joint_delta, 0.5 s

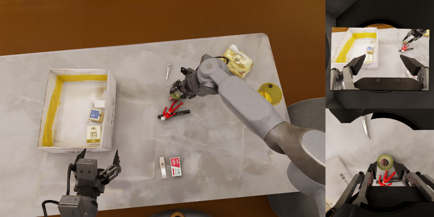R joints 2 77 -56 36 147 -37 40, 647 -47 29, 14 33 -93, -39 -85 -36, 47. L joints 82 -38 -16 -136 -58 32 -40, 419 219 229, 80 -11 -58, -14 -99 0, 98. Camera 317 37 955, 29 -3 -96, -10 -100 0

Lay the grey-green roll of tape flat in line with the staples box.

R519456512558525500540489
